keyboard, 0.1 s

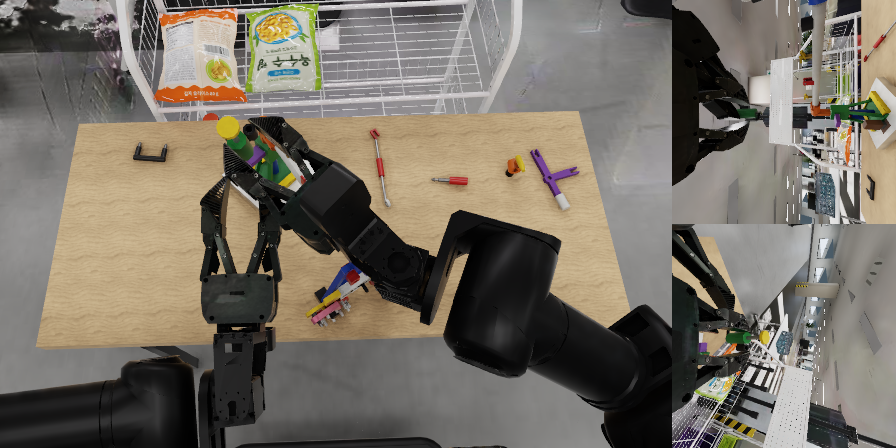R -107 496 315, -69 12 71, 69 -19 70, 35. L -110 537 278, -2 -20 98, -100 1 -2, 30. Camera 846, 0 92 38, 100 0 0

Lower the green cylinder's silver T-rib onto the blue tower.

R> x35 L> r1
